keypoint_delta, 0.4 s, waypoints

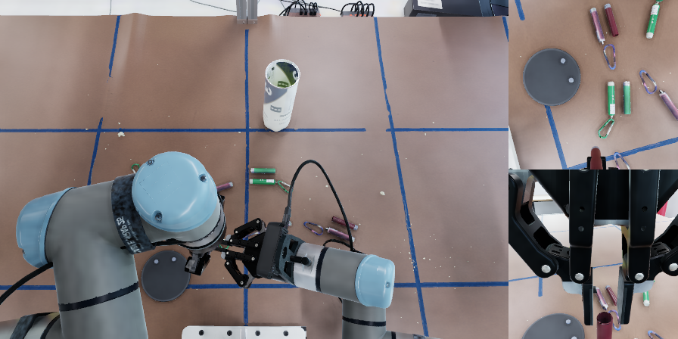R -66 665 90, -88 42 23, 26 0 97, 12. L -76 615 93, 0 100 0, 26 0 96, 22. Camera 795, 1 94 35, 100 -1 0

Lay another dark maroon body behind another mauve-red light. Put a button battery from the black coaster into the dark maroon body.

R500500500503500511497500488 L499477500502499504499499495
